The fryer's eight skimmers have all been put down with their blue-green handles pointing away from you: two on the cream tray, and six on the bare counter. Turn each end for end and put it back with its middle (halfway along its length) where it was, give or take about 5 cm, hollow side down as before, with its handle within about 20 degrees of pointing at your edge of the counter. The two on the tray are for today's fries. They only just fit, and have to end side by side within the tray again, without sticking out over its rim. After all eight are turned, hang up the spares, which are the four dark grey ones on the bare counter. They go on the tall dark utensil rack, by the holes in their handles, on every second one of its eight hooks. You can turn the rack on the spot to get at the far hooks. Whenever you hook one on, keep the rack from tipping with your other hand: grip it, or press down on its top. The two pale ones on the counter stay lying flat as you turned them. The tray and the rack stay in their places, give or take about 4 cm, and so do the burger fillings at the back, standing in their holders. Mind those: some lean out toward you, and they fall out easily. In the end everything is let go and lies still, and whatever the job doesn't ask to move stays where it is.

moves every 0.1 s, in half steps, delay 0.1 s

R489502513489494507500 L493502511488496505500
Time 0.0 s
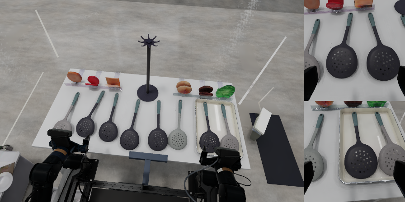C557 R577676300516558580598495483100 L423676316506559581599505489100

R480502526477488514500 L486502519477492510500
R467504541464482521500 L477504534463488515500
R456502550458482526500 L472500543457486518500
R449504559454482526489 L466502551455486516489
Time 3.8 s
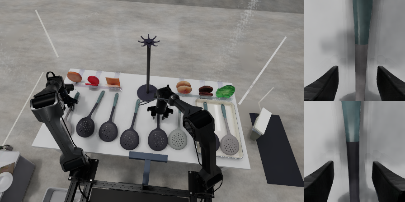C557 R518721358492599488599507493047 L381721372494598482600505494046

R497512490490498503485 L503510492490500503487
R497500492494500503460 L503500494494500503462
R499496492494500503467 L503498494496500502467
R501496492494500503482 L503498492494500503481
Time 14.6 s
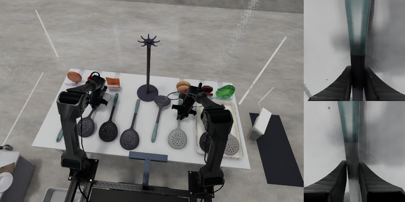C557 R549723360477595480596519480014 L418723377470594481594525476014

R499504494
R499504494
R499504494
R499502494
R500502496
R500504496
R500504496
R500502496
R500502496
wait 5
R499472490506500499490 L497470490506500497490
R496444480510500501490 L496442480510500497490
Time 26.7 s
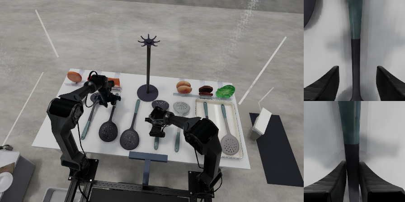C557 R518722351509597524401506513015 L447710373507600496600492495045

R497502494
R497502494
R497502494
R497502494
R497502494
R500502496
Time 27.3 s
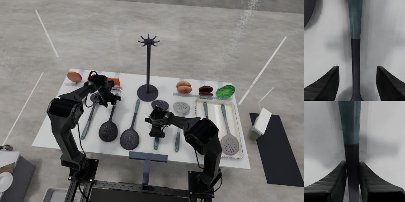C557 R518722350509597524401506513015 L447710373507600496600492495045

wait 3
R500502498498502500522
R500502498498502500522
R500500498498500500517
R500496504
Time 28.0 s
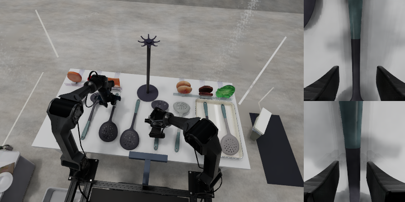C557 R518723349509597523401507512034 L447710373507600496600492495045

R501494506
R501494506
R498494504
R505452510504512504500
R509412513507522505500
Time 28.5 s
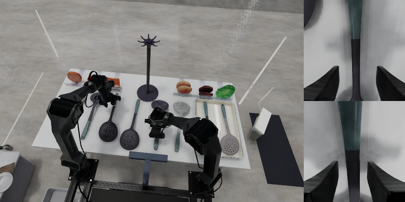C557 R517723349509597523401506513035 L447710373507600496600492495045

R541386531509558515500
R572382544512590521500
R605412549510614523500
R620440546508622523500
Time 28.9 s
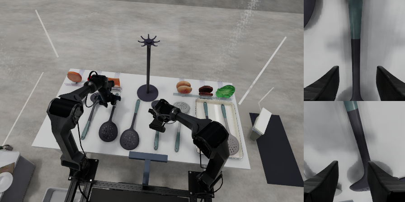C557 R524707355509596525410497543035 L447710373507600496600492495045

R630468537506624522505
R635484528504626518505
R634494518503626516505
R631502510503626514500
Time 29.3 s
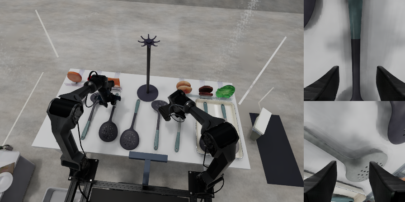C557 R545703361515597520458488590040 L447710373507600496600492495045

R625506503503626514500
R620510497503626516500
R612512494505626516500
R604514493507626515500
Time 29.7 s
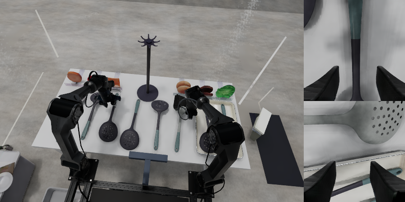C557 R566704362518598511527484595041 L447710373507600496600492495045

R594514494507626515500
R586514496509626515500
R578512499510622517500
R572510500512618517500
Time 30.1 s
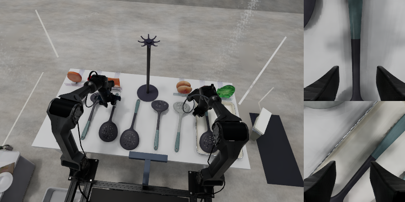C557 R581707361515599504583485554041 L447710373507600496600492495045

R562508501511606515500
R553506503511594513500
R533504505507560507500
R516500505504532504500
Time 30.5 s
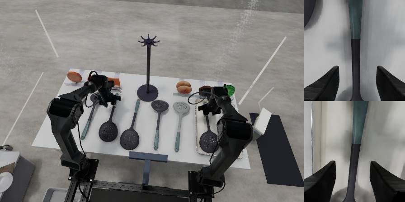C557 R591709360509600502600491500041 L447710373507600496600492495045

R507498505502510502500
R503498506
R505498506
R504498504
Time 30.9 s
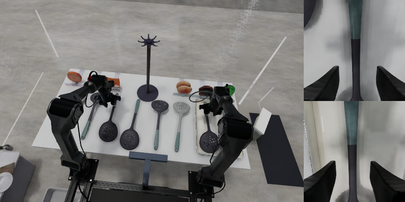C557 R591709360508600502599492492041 L447710373507600496600492495045

R504498504
hold
hold
hold
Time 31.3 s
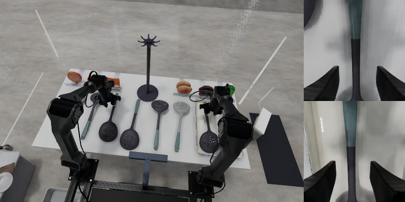C557 R592709360508600502599492491041 L447710373507600496600492495045

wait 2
R499518486485500491500 L502518496487498491500
R496536476472502482500 L503536490474498480500
R498552472464502477500 L505554488466498475500
R499558470462500473500 L505560488465498471500
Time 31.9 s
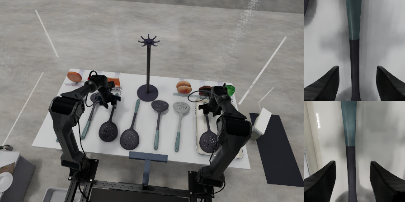C557 R592712359512599495599488491041 L448713372512599488599487496045

R504552480470500479500 L507554491474500478500
R505544488478500484500 L506546495481500486500
R503526494487500491490 L506528497489500491486
R504512496493498495490 L504512498493498495486
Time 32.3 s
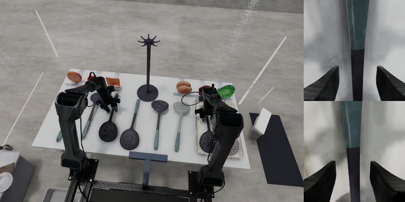C557 R591721356520596479597478493039 L448722371522594474597477498042

R502502496498498496462 L502502498498498496460
R502498498498498496467 L502498500498498496467
R502498498498498496482 L500498500498498498482
R502498498498498496486 L500498500498498498487
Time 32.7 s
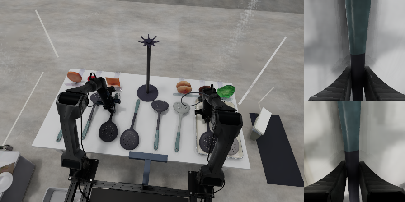C557 R592722356521595478597477493015 L448724371523594473597476498014

R502498498498498496486 L500498498498498498487
R502498498498498496486 L502498498498498498487
hold
hold
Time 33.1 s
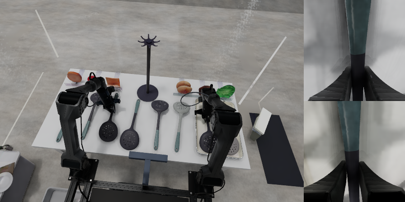C557 R592722356522595477597476493015 L448723371524593473597475500014

hold
hold
hold
R499468494508498499490 L499472490506500499490
R501438488514496501490 L498442480512500501490
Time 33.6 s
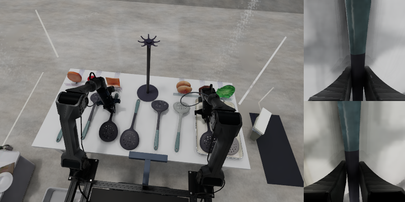C557 R592722355523595477597475494015 L448723371524593472597475500014

R502410460518494502490 L485438443513524507490
R506396435520494502490 L472448412511546515490
R510406405518498504490 L458480393502574522490
R512418388519506506490 L452506392496594526490
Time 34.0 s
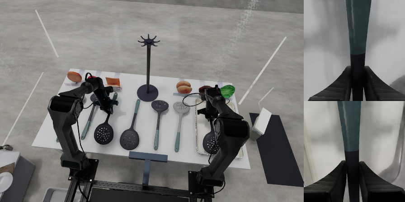C557 R592708350524596488597475494015 L446715362518595475597478486014

R513442392525536512490 L454510412496604522490
R510460405532566517490 L458506429498610518490
R509480439534592519490 L476488460505612510490
R507492469534606519490 L494476480510614501490
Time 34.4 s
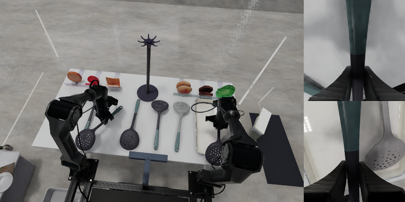C557 R595697333517598495594482471015 L440716348492595469577486437014

R509502491528612520490 L514464501514614495490
R510506501526614522490 L527460512515614493490
R508512501520614522490 L533462513511616493490
R508516501514616525490 L533466509510616497490
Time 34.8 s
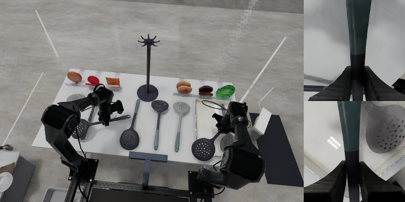C557 R597697329507600500560496420015 L442710346480596482526487404014

R504522500506616528490 L526476504502616504490
R500528500503616530490 L518482502499616508490
R496528502499614530490 L508492501495616516490
R492526503495614533490 L502496502492614521490
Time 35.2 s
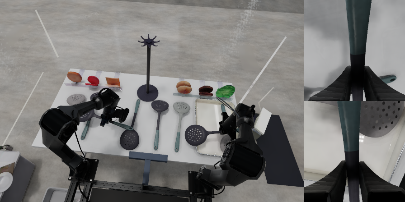C557 R598700328496600502501502400015 L447707346473596495465485408014

R487524509493612537490 L497498510492612527490
R483522518493612539490 L496500518493612531490
R480518526492610543490 L496504528493610533490
R479512532490608545490 L497508534493610535490
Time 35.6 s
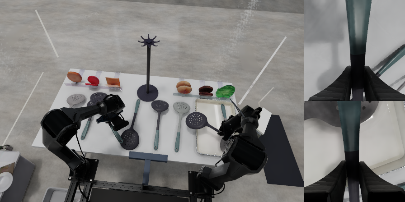C557 R597704330480598505444492418015 L446706347461592509421472445014

R482512542488606549490 L502530546493606531490
R484512552488604549490 L505550552492602525490
R489522557488592547490 L506566546495574507490
R493530559488580543490 L507572536495548492490
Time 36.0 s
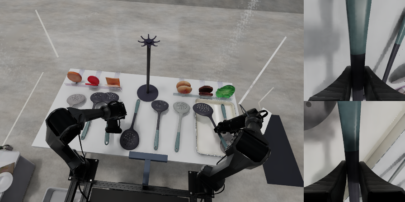C557 R594707335461591513413469461015 L446711353458587526410458494014

R499538552489556531490 L506564524497524484490
R504542546492540521490 L503554516498512482490
R507528532497522510490 L503534510499508488490
R506514520500514504490 L503518506499508494490
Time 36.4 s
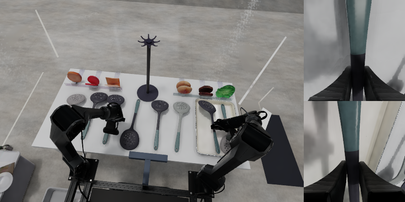C557 R593714341451585518413452490015 L446721356468590529407465507014

R505502514504508502490 L502508504500506498490
R503500512504506502490 L500506502500506500490
R503500512504506502490 L500504502500506500490
R503500510504506500490 L502504502502506500490
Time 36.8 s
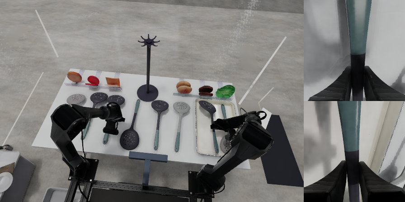C557 R593715342450585519413451493015 L446722357469591529406466507014

R505498508
R502498504
R502498502
hold
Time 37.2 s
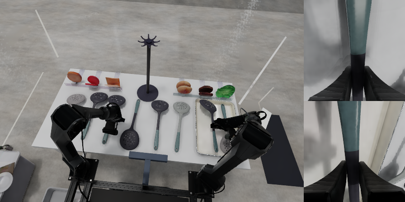C557 R594715344451585521413451494015 L446723357470591530407466510014

hold
hold
hold
R500508500500500498490
R500518498499502494490
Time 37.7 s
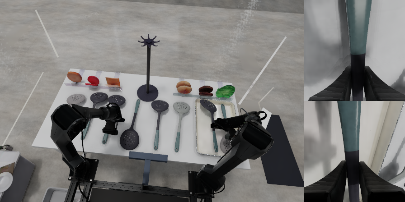C557 R594715344451585521413451494015 L446723357470591530406466510014

R498528498499502490490
R494534497497502488490
R492530499497500490490
R492528497497498492490
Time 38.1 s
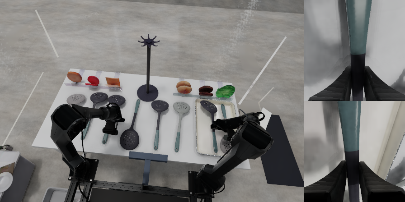C557 R595718344456587523410456496015 L446723357470591530406466509014

R494520497497498494490
R493514495
R492510495
R491508493
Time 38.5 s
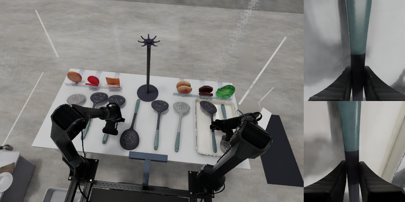C557 R595720344460589523409459497015 L446723357470591530406466509014

R491506493
R491506493
R493506495
R496504496
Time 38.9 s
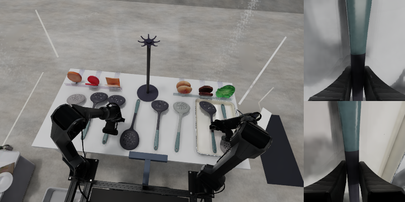C557 R594721344459589523409459496015 L446723357470591530406466509014

R498504496
hold
hold
hold
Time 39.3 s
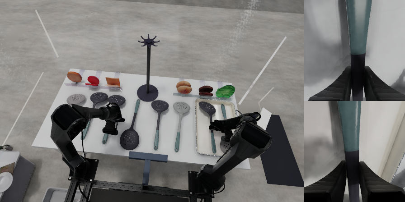C557 R594721344459589522409459496015 L446723357470591530406466509014

hold
hold
R500500500500500500522 L500500500500500500523
R500500500500500500522 L500500500500500500523
R500500500500500500517 L500500500500500500518
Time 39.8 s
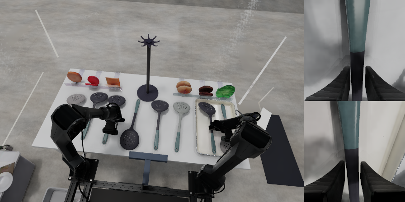C557 R594721344459589522409459496026 L446723357470591530406466510025

hold
hold
hold
hold
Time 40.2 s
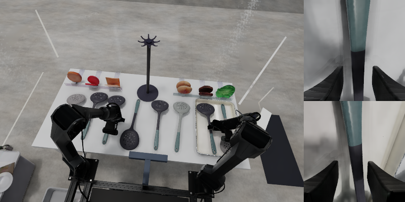C557 R594721344459589522409459496035 L446723357470591530406466510035

R510460501510484497500 L506460497508484495500
R520422500518470494500 L514420495517468492500
R527414508528438481500 L520410496526434482500
R529424511538414471500 L522420498529406469500
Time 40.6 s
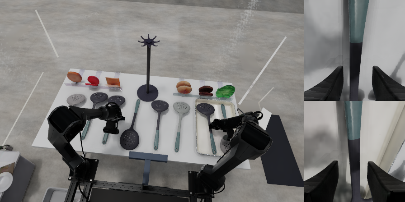C557 R595716344458588522409461485035 L447717357469589532405468499035

R527452516539398462500 L524448502529390459500
R526468520537390459500 L528466504526384454500
R526478522533388459505 L535478507526382452505
R526484524531386459505 L539486509522382452505
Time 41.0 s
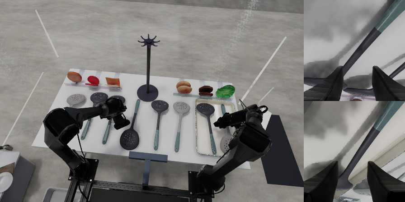C557 R600709347465592519427486434036 L452709358470591529419491443036

R528492520527384460505 L543494508518380452505
R528496520523384462500 L547498508516380452500
R532498519519382462500 L551500506514378455500
R536498519517382462500 L555500505510378455500
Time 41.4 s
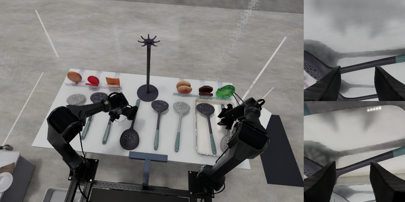C557 R603708350474596514481509402041 L459708360477594523471516406041

R537498515513382463500 L556502503506378457505
R539496515509382465500 L558502503504378457505
R543496514505380465500 L558502501500376460500
R548496516501380466500 L560500501496376460500
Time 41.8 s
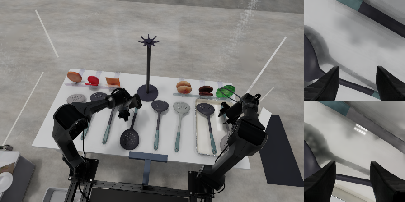C557 R609709352486599507547513412041 L467709361485598516539520410045

R547494512497384468500 L560500499493378464500
R547494512493388470500 L560498499491382467500
R543492510492400475500 L556498497490394473500
R539492509490410479500 L552498497490406475500
